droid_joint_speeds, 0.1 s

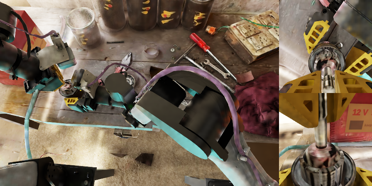R joints 56 141 67 71 -28 0, 255 258 68, 11 99 -3, 99 -11 -2, 59. L joints 12 81 62 -65 18 70, 255 264 135, 16 -28 -95, -86 -51 1, 10. Camera 54 3 547, 39 8 -92, 9 -100 -5

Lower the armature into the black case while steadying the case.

[0.00, 0.00, 0.00, 0.00, -0.01, 0.00, 0.43, 0.00, 0.01, -0.11, 0.14, 0.00, 0.00, 1.00]
